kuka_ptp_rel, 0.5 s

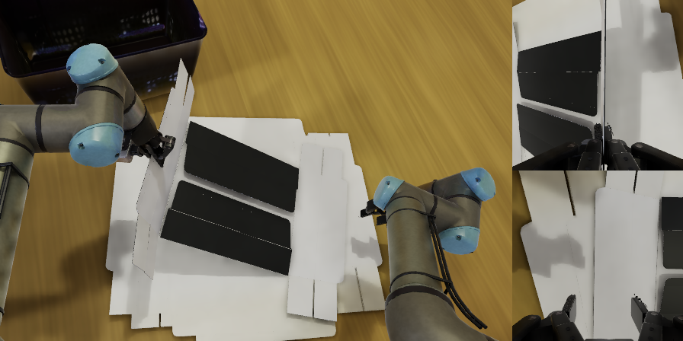R joints -118 -111 -101 -65 114 -17, 478 -524 121, 9 41 -91, 19 89 42, 62. L joints -88 -104 -85 -86 72 16, 577 43 273, -7 -30 -95, 21 93 -31, 3. Camera 136 -5 1114, 43 -18 -88, -8 -98 16

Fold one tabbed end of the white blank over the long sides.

R: PTP_REL {A1 0.40, A2 0.07, A3 -0.92, A4 0.99, A5 0.11, A6 0.43}
R: GRIP(62.1)
L: PTP_REL {A1 0.74, A2 -0.79, A3 -3.07, A4 3.61, A5 0.07, A6 0.77}
L: GRIP(0.0)
